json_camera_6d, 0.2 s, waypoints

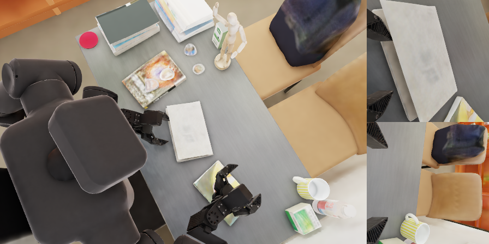R 218 187 831, 65 -33 68, 60 78 -19, 108. L -63 37 1035, 63 23 74, -8 97 -23, 85. Camera 1057, 0 -23 -97
{"right": {"position": [0.218, 0.187, 0.831], "rotation": [0.466, -0.533, -0.706, 0.596, 0.779, -0.195], "gripper": 0.108}, "left": {"position": [-0.063, 0.037, 1.035], "rotation": [0.769, -0.090, -0.632, -0.078, 0.969, -0.234], "gripper": 0.085}}

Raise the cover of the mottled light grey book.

{"right": {"position": [0.218, 0.187, 0.831], "rotation": [0.466, -0.533, -0.706, 0.596, 0.779, -0.195], "gripper": 0.108}, "left": {"position": [-0.047, 0.027, 1.005], "rotation": [0.752, -0.082, -0.654, -0.104, 0.965, -0.240], "gripper": 0.085}}
